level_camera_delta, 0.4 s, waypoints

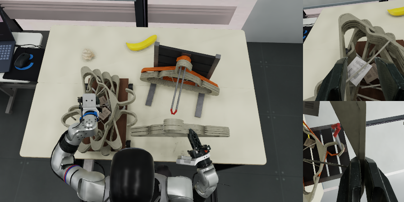R 144 803 206, -38 -20 90, 20 -97 -13, 5. L -250 875 370, -17 43 89, 98 18 10, 35. Camera 1102, 0 93 38, 100 0 0

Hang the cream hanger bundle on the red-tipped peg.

R499543513489508488495 L482506496492491487501
